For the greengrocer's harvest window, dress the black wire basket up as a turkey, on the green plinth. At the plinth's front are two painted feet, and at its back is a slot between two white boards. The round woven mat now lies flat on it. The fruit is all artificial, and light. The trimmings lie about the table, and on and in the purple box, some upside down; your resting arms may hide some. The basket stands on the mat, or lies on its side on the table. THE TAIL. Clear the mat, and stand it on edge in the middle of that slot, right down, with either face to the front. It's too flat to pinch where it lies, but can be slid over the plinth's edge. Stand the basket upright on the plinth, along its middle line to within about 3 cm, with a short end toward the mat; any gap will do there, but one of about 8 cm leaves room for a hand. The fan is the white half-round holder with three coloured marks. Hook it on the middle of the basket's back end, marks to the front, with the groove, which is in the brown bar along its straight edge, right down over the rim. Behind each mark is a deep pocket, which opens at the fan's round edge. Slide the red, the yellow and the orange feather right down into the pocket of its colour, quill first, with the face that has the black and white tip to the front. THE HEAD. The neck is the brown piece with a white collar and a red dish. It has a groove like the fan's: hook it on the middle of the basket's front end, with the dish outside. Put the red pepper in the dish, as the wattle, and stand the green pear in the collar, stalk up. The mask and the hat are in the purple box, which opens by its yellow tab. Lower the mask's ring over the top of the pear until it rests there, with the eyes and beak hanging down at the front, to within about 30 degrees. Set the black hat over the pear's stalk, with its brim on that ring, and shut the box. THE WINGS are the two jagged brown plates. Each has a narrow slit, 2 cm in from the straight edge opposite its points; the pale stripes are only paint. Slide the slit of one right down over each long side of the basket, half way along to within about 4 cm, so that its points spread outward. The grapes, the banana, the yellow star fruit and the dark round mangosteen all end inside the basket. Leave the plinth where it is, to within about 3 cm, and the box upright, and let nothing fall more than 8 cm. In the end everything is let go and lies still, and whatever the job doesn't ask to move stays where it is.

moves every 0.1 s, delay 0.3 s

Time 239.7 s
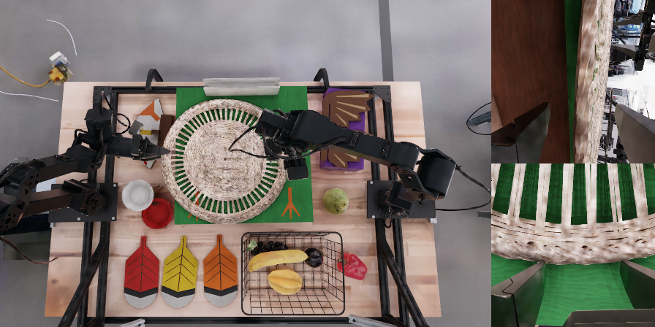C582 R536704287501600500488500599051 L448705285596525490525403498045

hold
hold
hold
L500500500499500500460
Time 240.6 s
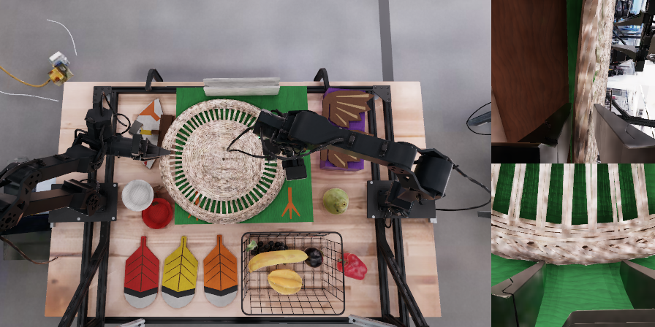C582 R535704287501600500488500599051 L448705285596524490524403498013

L500500500500500500489
hold
hold
hold
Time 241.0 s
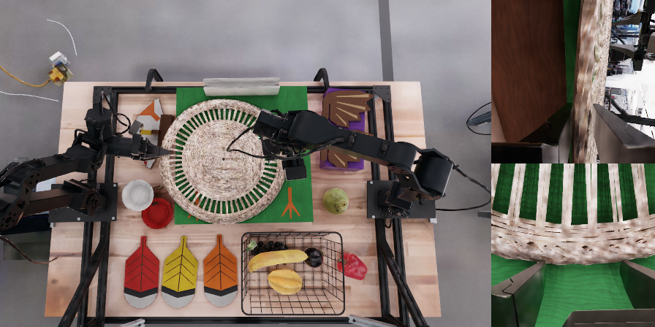C582 R535705287501600500488500599051 L448705285596524490524403498013

hold
R502490500
R508474501
R510469501
R507482501
R502495500
hold
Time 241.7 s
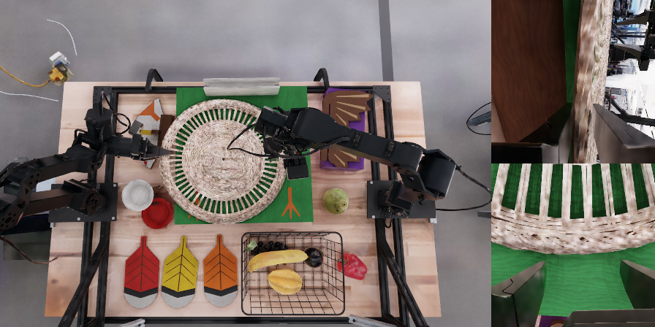C582 R536699287501600500488500599051 L448705285596524490524403498013

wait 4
R500498499501500502500
R499492495502500504500
R498484489503500508500
R499477482505500511500
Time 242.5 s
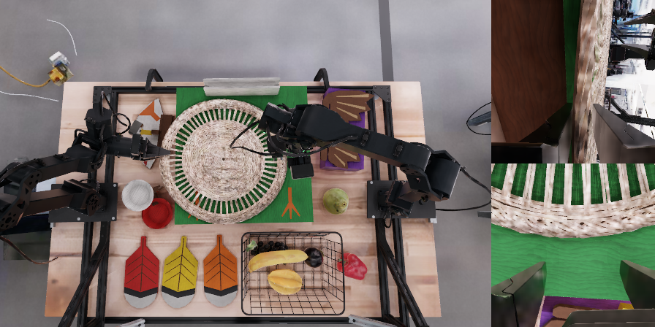C582 R538696287500600501488499599051 L448705285596524490524403498013

R500471478506501515500
R502468473505501519500
R506465470504502522500
R508462468503502524500
